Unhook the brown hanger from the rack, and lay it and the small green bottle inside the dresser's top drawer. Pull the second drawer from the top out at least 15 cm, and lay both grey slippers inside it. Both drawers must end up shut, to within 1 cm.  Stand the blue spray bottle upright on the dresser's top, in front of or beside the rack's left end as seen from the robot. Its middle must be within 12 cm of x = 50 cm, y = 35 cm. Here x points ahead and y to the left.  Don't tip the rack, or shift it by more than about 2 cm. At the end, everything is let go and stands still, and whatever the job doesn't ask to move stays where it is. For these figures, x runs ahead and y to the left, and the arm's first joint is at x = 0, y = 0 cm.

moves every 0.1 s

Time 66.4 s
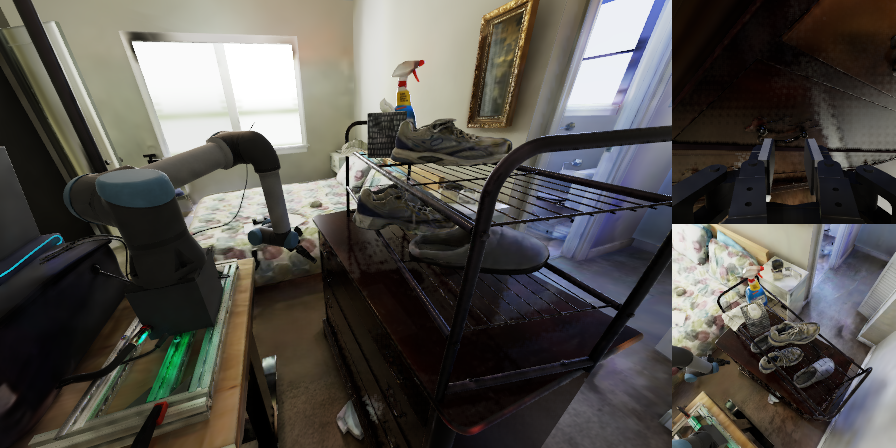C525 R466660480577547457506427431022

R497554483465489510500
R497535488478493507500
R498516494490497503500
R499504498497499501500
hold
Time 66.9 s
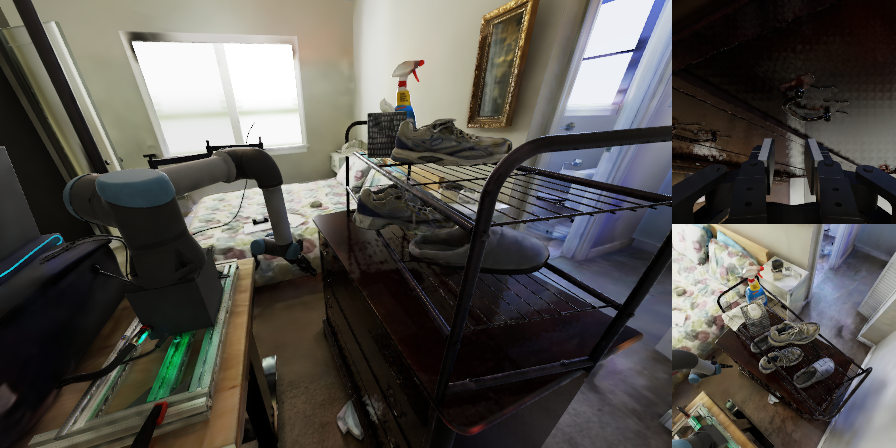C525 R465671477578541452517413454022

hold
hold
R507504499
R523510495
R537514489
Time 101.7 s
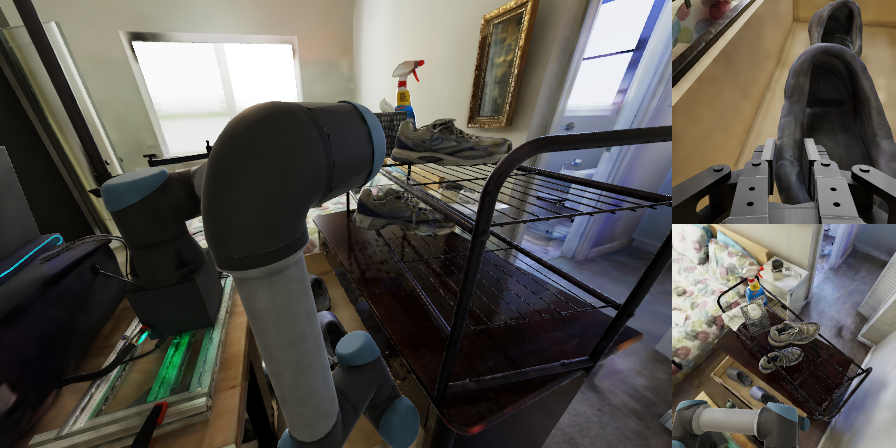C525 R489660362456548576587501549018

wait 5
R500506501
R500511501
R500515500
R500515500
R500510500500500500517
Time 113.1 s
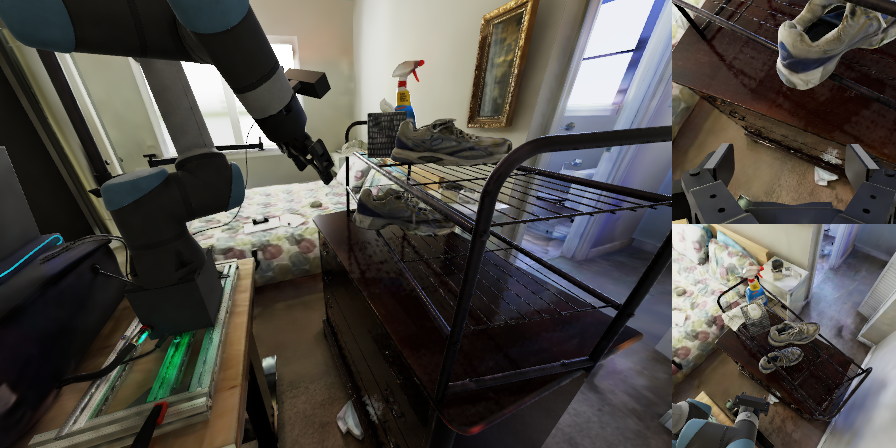C525 R487526371529581551568520429075

R484444525498501505500
R484444525498501505500
R484445525498500504500
R483445524498501504500
R483444525498501505500
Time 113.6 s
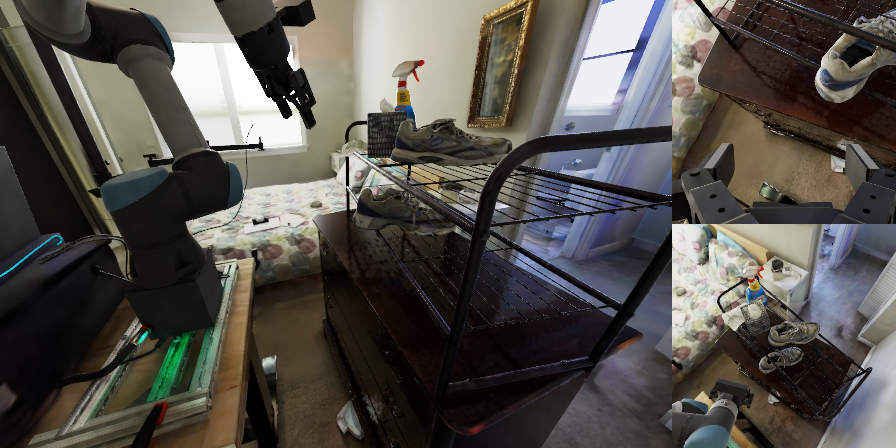C525 R480500383523584549565524428075

R483444525498501505500
R484444525498501505500
R489465516498500503500
R495485507
hold
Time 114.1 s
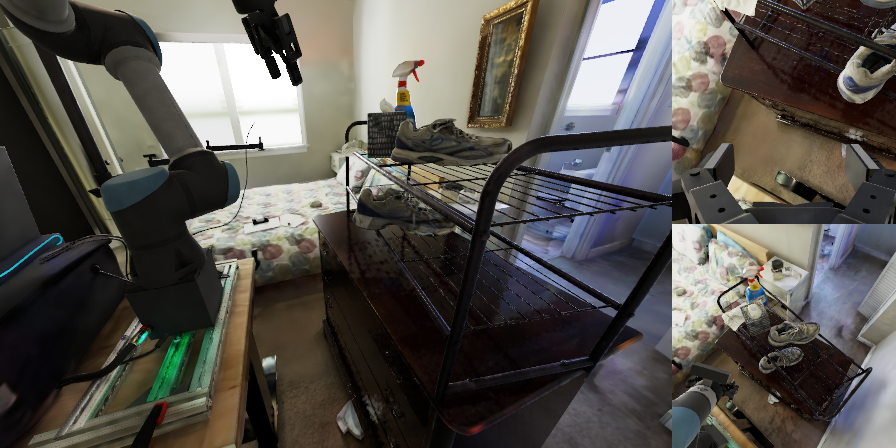C525 R475484390519587546563525427075

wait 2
R500500500
R503501498498501501500
R507502496496501502500
R512503493493501504500
R518504492490501504500
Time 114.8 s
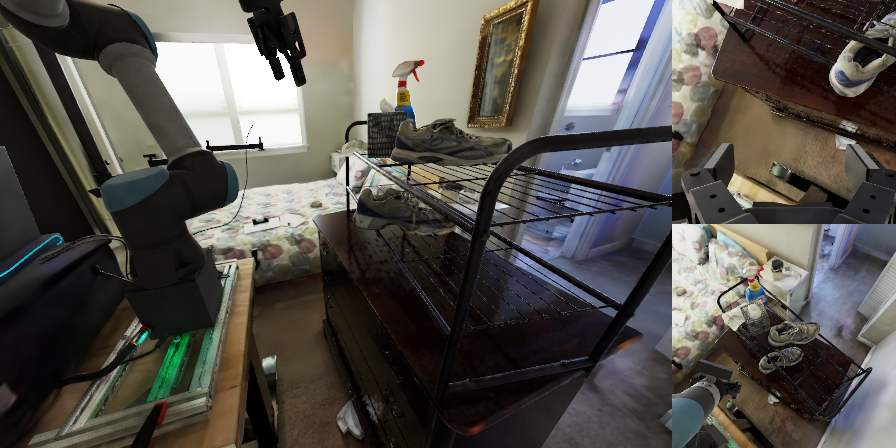C525 R478485388517590541561523424075

R525504492488502504500
R532504493486504502500
R539503496485505501500
R547503500483507499500
R554501507483508496500
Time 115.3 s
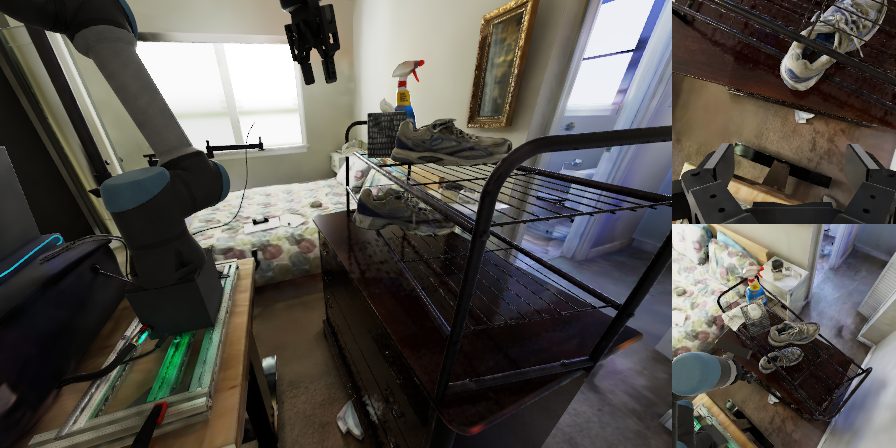C525 R495486386517597517555505417075

R560499516484509492500
R563497527486510489500
R565495538488512486500
R564494549490513483500
R561492560493513480500
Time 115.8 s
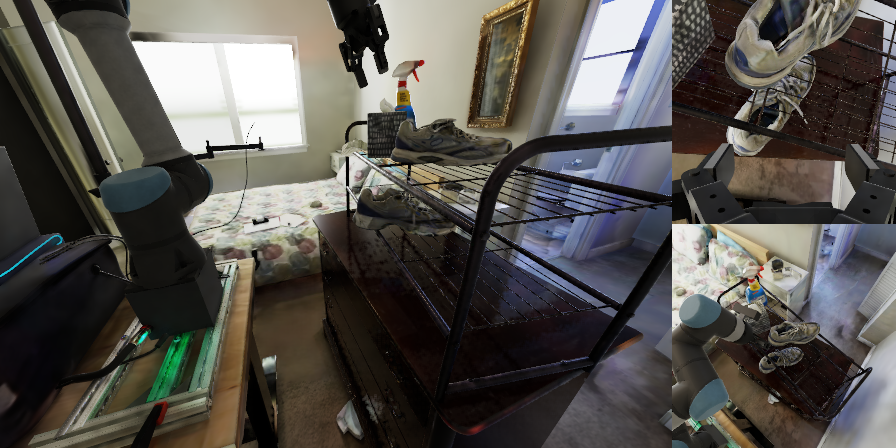C525 R524484402538592492537477410075

R554491570497513478500
R545490578501513476500
R536490585505513476500
R525490587508512476500
R515491587510510478500
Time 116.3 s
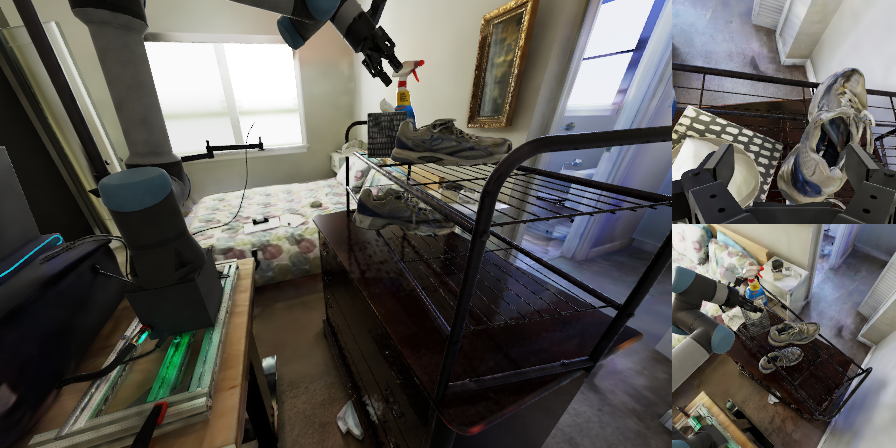C525 R541480439567573485508474404075

R505493583512509479500
R498494578513508481500
R492496569513507483500
R489497559512505486500
R488498548510503489500
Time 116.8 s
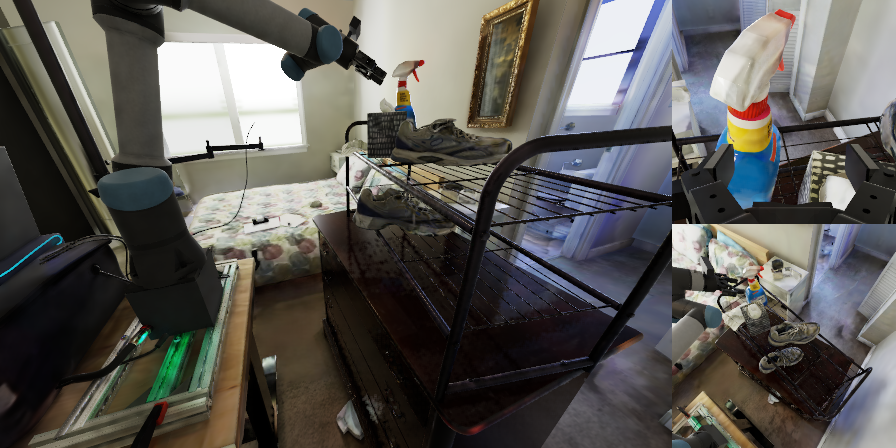C525 R539477471583554490492493401075

R490499535508502492500
R493500521505502495500
R497501509503501498500
R499500503
hold
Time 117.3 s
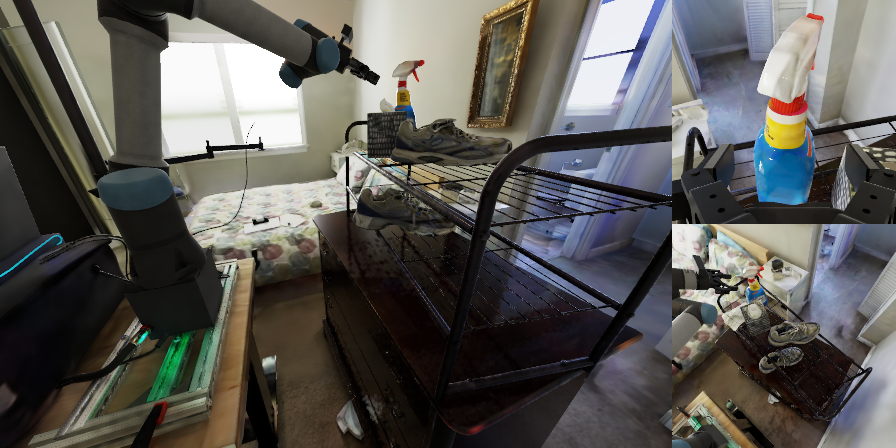C525 R536477478586550491490500401075

hold
hold
R506503500
R511506500
R515509499
R514509499
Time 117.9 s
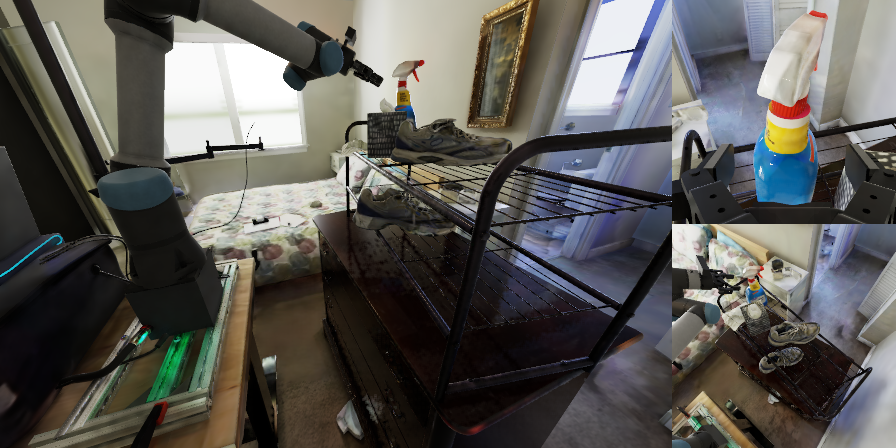C525 R540479478586550491490500400075

R515509499
R515509499
R511507499
R511507498
R512507499
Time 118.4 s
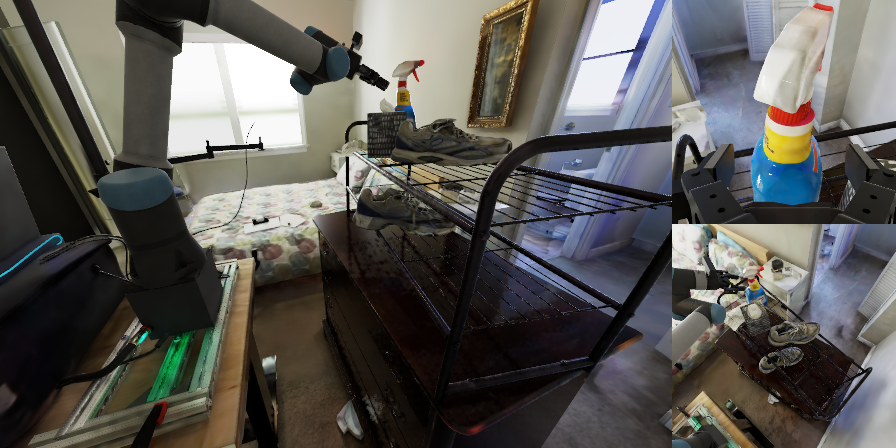C525 R545482478586550491490500400075

R516509498
R516510499
R516510498
R515510498
R511507498
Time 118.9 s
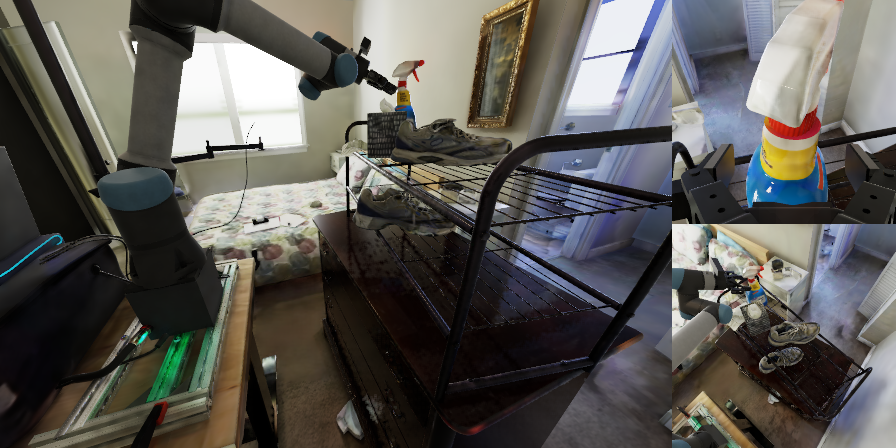C525 R551486478586550491490500400075

R511507499
R513507499
R516509498
R516509497
R515510498
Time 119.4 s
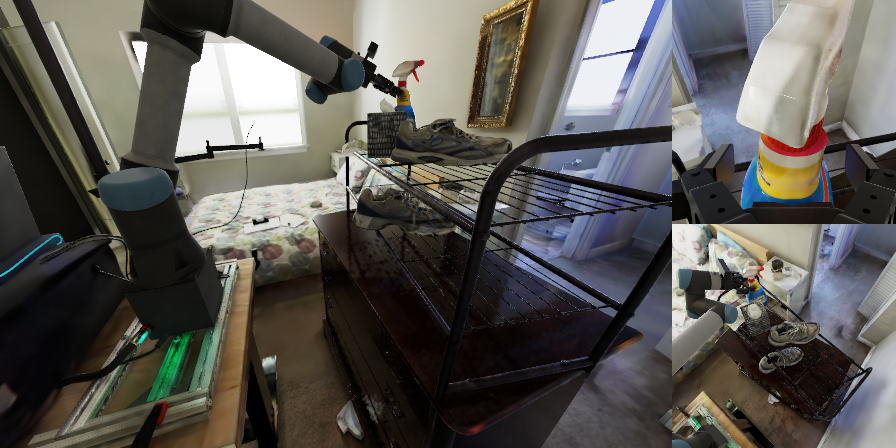C525 R557489477586550491490500400075

R515510498
R511507499
R506504499500500500460
R502501499500500500460
R502501499500500500460
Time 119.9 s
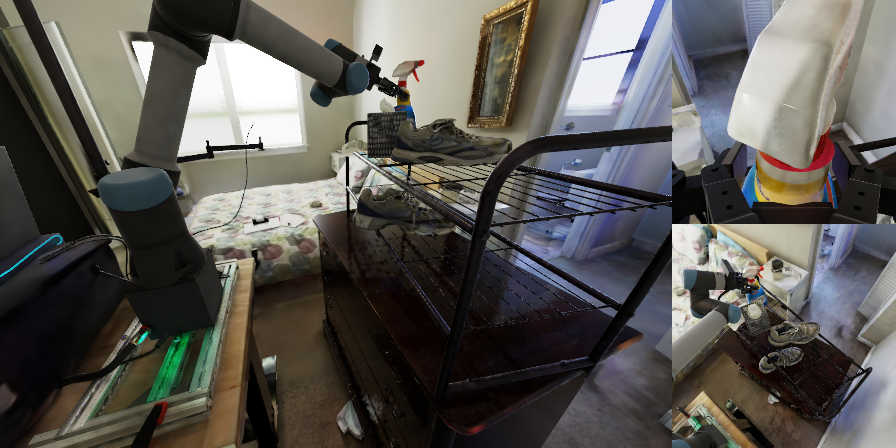C525 R560491477586550492490500400050

R502502499499500500460
R501502499500500500460
R501502499500500501460
R500502499500500501460
R500502500499500501460
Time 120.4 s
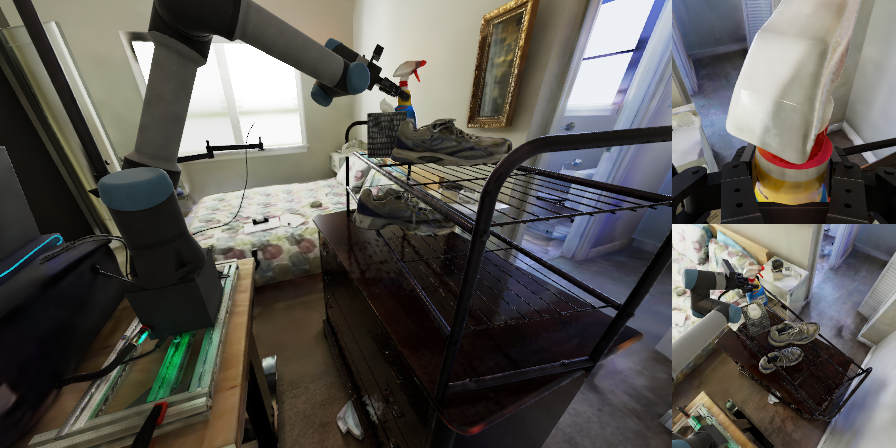C525 R560491477586550492490500400040

hold
R500502500
R499502500
R499502500
R500502500
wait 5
R500493500
R500485500
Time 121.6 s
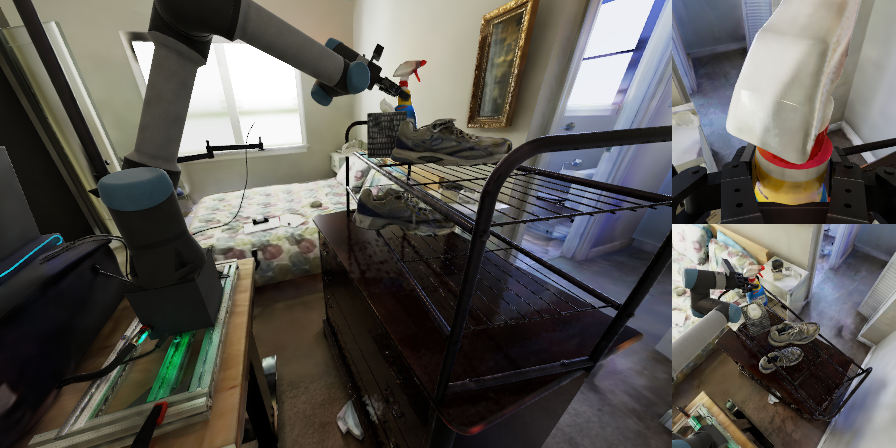C525 R560490477586551491490499400040

R492474502
R484466504502500499490
R471458507503500499490
R465454510504499499490
R460451511503499499490
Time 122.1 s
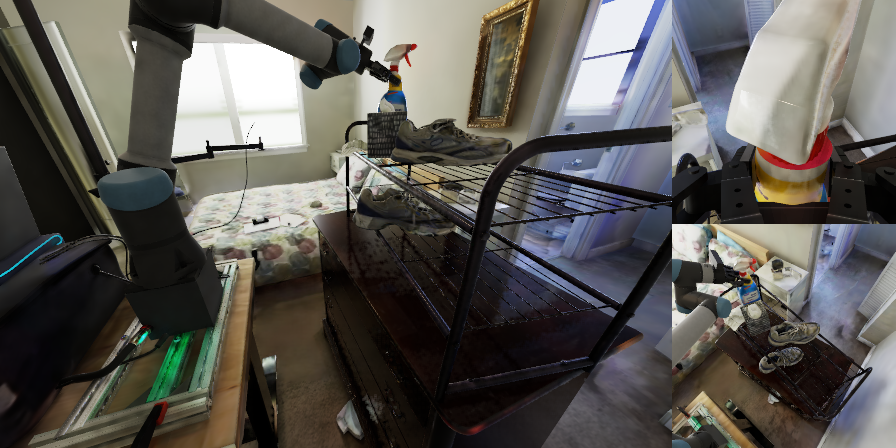C525 R551478479585552493491501400040

R460451511504499499490
R459451511504499499490
R459451511504499499490
R474465507503499498490
R488479502
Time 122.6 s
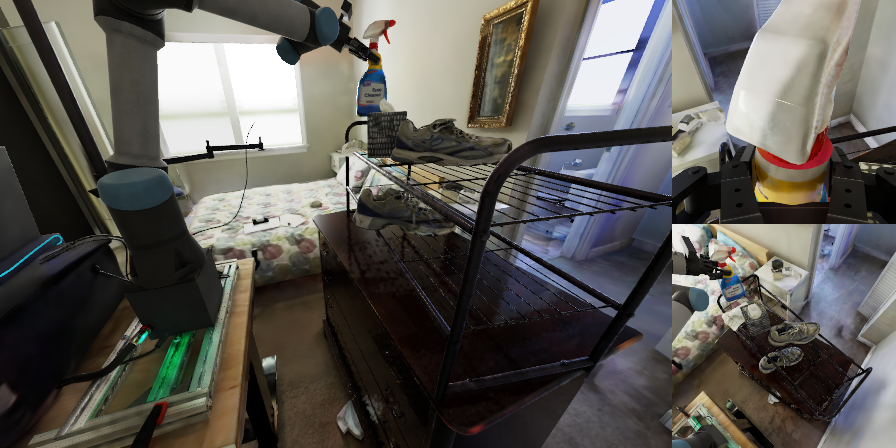C525 R535462484585553496492505400040

R498490499
R498491499
R499491499
R498491499
R499493499
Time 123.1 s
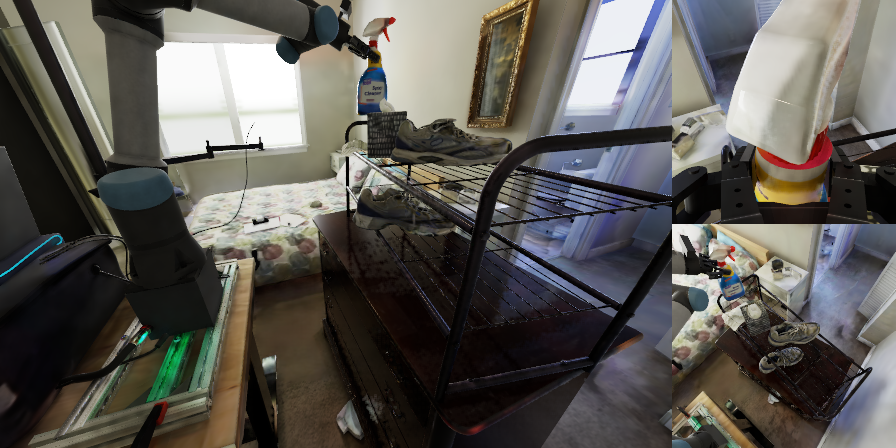C525 R535461484585552496492505400040

R499495499
R500498500
hold
hold
R489507504497500501490
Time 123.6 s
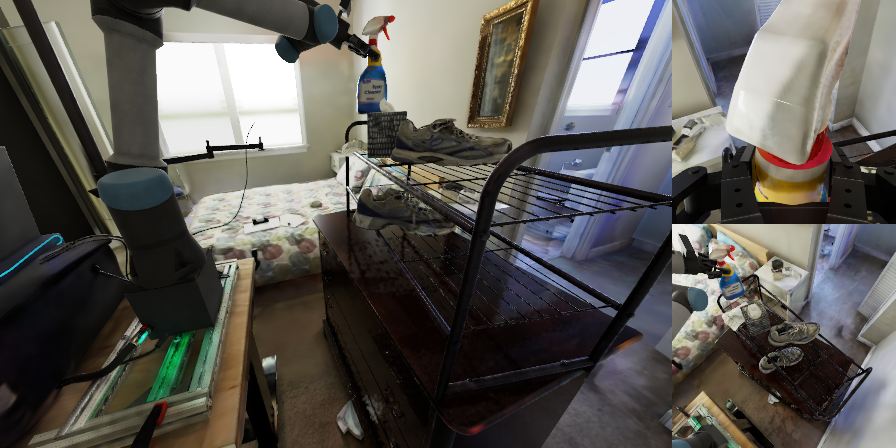C525 R535460484586552496492506400040

R460526512491500502490
R422548520483499503490
R394560520476498501490
R387557514473496498490
R400545505475495495490
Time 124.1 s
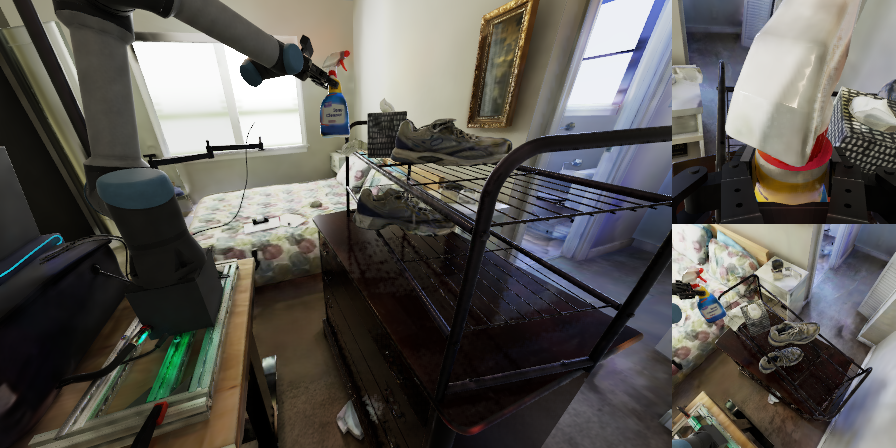C525 R501479490585550484494479402039

R431528500483496496490
R468512498492498498490
R492504499
R500502499
R499503499
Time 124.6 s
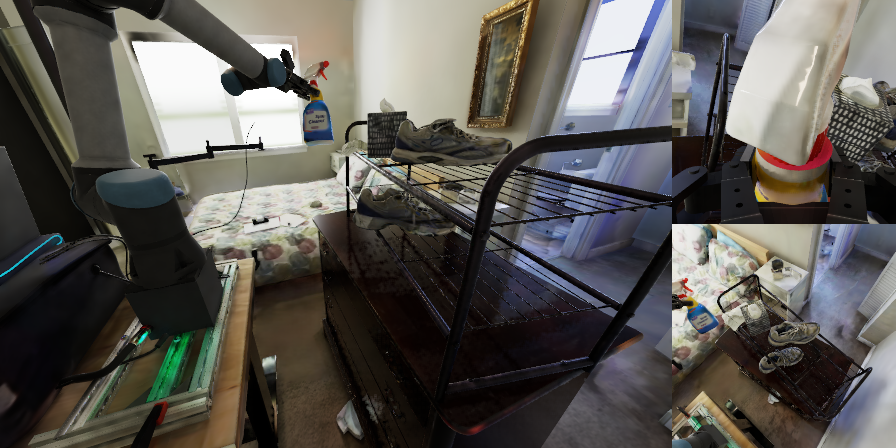C525 R484485490588544481497466406039

R500503499
R500502499
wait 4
R502511501501501500490
R508539503505505500490
R515577504511509500490
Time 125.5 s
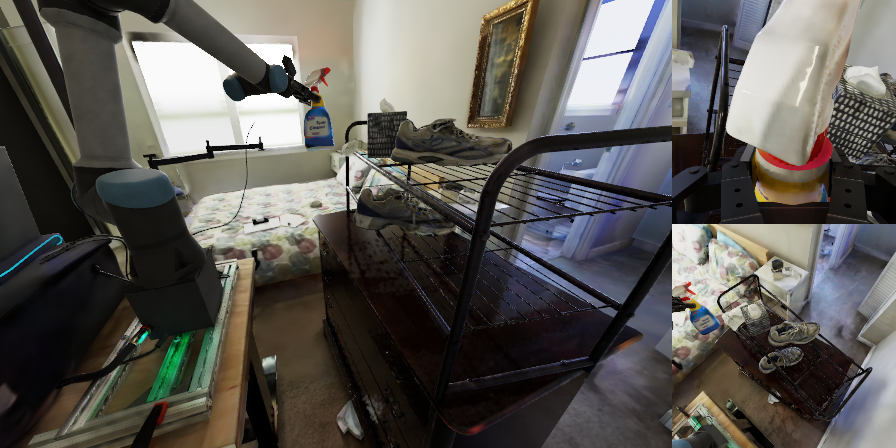C525 R486494491587544479493469405039

R518609500515513499490
R517627492517515499490
R512630482517516499490
R507620475516515499490
R501596473513513499490
